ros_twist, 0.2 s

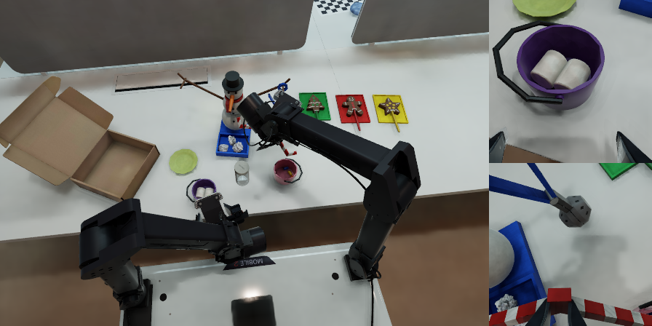R 388 -114 153, 60 -17 -78, -56 -79 -26, 15. L 191 84 46, 79 23 -57, 28 -96 0, 76. Camera -101 5 824, 49 -3 -87, -11 -99 -2

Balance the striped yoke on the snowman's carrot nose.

right_twist: {linear: {x: 0.011, y: 0.128, z: 0.053}, angular: {x: -0.47, y: -0.39, z: 0.33}}
right_gripper: {position: 0.000}
left_twist: {linear: {x: 0.000, y: 0.000, z: 0.000}, angular: {x: 0.00, y: 0.00, z: 0.00}}
left_gripper: {position: 0.076}
